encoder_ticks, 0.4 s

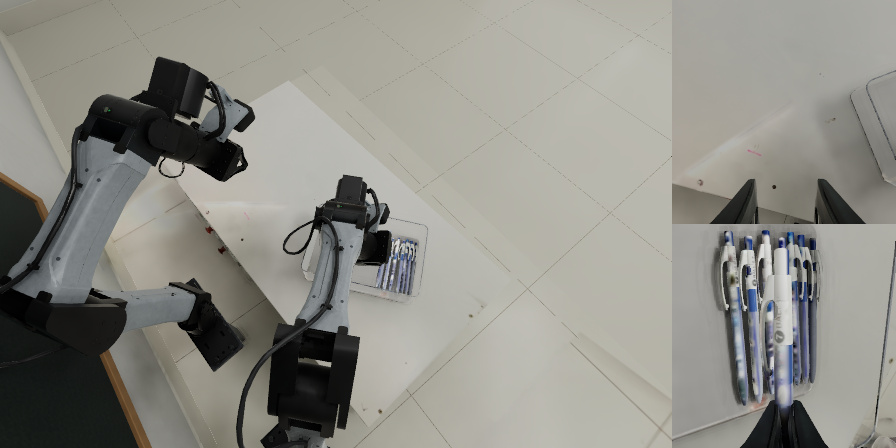R joints 39 117 96 -60 29 -1, 384 11 102, 41 -30 -86, 49 -72 49, 7. L joints 28 72 85 -75 7 12, 253 303 276, 48 12 -87, 25 -97 0, 30. Camera 134 -118 809, 29 33 -90, 75 -67 0
2487,3384,3138,1371,2382,2041,7,2369,2862,3016,1198,2128,2186,30

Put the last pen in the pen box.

2497,3396,3173,1395,2389,2026,2,2369,2862,3016,1198,2128,2186,30
